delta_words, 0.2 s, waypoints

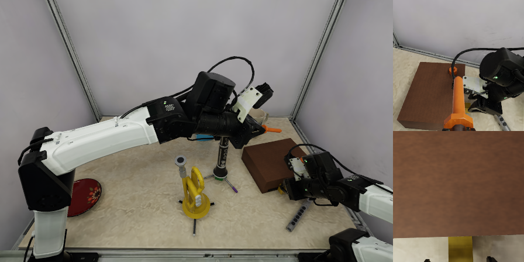R 334 594 400, -15 80 58, 97 1 24, 41. L 160 307 378, 87 38 32, 35 0 -94, 9. Camera 659, 0 64 77, 100 0 0

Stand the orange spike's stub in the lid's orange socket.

R right 5 up 5 near 18 tipnear 3 tipright 1 open 1 L right 0 tipaway 0 close 7
